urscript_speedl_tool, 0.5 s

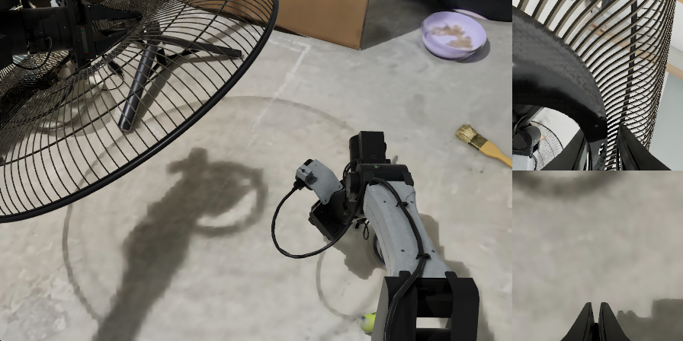R 112 794 446, -41 88 26, 65 7 76, 6. L -178 442 568, 87 23 43, 0 -88 48, 20. Camera 879, 0 82 57, 100 0 0

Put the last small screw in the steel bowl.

speedl(in_tool([-0.187, 0.148, -0.094, -0.10, -0.21, 0.12]), a=5) # right
rq_move(252) # right
speedl(in_tool([0.000, 0.000, 0.000, 0.00, 0.00, 0.00]), a=5) # left
rq_move(255) # left
